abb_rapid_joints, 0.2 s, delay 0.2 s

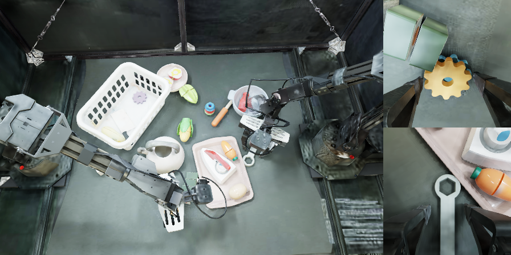R joints -24 -5 57 44 41 -120, 2 -217 14, -39 26 -89, 48 88 4, 47. L joints -22 30 -1 0 62 -33, -170 51 18, 1 1 -100, -98 -18 -1, 59. Camera -317 -25 862, 44 0 -90, -3 -100 -2
T_ROB_R: MoveAbsJ [-24.5,-4.8,57.1,44.5,40.8,-120.5], vmax, fine, tool0;
T_ROB_R: g_MoveTo 47.0;
T_ROB_L: MoveAbsJ [-21.6,29.7,-1.3,0.3,62.4,-32.9], vmax, fine, tool0;
T_ROB_L: g_MoveTo 58.7;

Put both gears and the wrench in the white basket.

T_ROB_R: MoveAbsJ [-24.2,-5.0,56.9,42.3,41.4,-118.5], vmax, fine, tool0;
T_ROB_R: g_MoveTo 46.2;
T_ROB_L: MoveAbsJ [-21.7,30.3,-1.0,0.3,61.6,-33.1], vmax, fine, tool0;
T_ROB_L: g_MoveTo 59.1;
